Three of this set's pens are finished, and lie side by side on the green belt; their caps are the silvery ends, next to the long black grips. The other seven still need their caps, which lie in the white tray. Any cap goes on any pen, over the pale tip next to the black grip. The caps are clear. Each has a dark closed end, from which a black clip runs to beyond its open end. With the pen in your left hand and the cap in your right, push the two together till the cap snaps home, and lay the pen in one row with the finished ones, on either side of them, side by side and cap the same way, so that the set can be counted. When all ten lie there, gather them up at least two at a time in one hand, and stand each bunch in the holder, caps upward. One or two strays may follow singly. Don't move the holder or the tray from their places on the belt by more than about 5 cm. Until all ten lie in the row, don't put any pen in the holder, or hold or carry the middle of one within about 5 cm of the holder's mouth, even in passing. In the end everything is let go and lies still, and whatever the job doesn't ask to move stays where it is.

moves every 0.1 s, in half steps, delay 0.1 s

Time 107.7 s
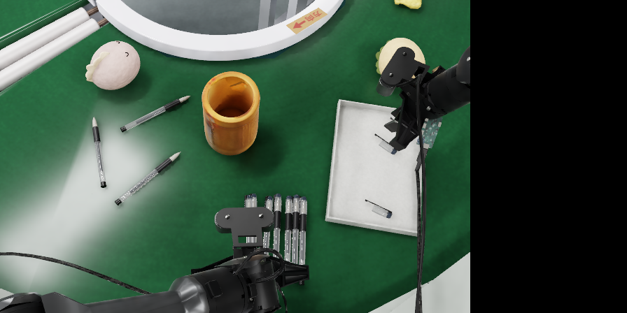C563 R569699369472594520445501416025 L506708307503594535400504498005

R520512486493502496500 L470482511506498508496
R509508489 L478490507503498505496
R502504491 L486498504
R498502493 L493500502
R500502494
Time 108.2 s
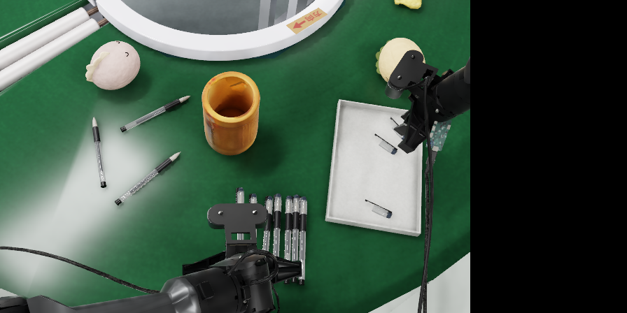C563 R573700368474595519444501417025 L503705308500593538400501498005

R498502496
hold
hold
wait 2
R503504505502510501500 L500510500
R505510510502518501500 L500520500
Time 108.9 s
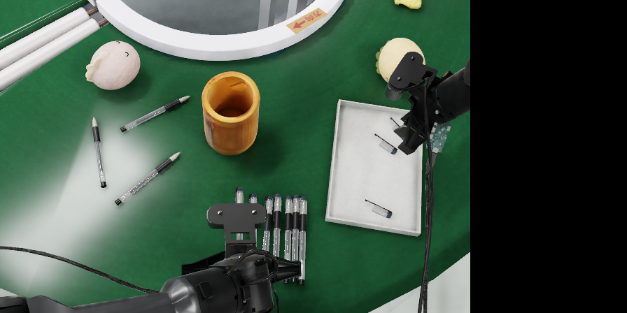C563 R572701367474595517444500417025 L502705308500593538400500498005

R511518518502532501500 L501528498
R515522526504542501500 L504532501
R513524527504542501500 L507534501
R512522526504538501500 L506532500
R509516523504528501500 L506526500
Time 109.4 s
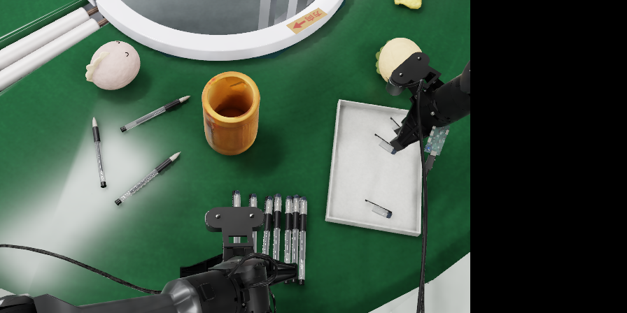C563 R575704369478595522426498432025 L502708308499593538400500497005

R506512521506520500500 L506522500
R502506515504510498500 L506516500500502500514
R499502513504504498500 L504514498500502500506
R498500511 L504512498
R498498511 L504512498
